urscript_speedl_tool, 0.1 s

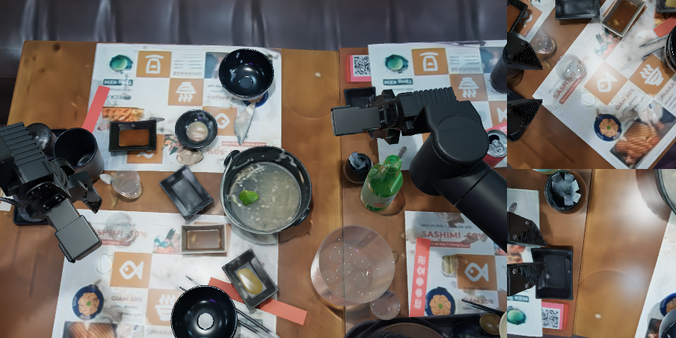R 234 979 454, -8 94 33, -12 -34 93, 21. L -288 885 239, 0 100 0, -81 0 -59, 38. Camera 1057, 0 94 34, 100 0 0

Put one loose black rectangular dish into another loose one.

speedl(in_tool([-0.020, -0.008, 0.012, 0.01, -0.03, 0.08]), a=5) # right
rq_move(203) # right
speedl(in_tool([0.000, 0.000, 0.000, 0.00, 0.00, 0.00]), a=5) # left
rq_move(165) # left
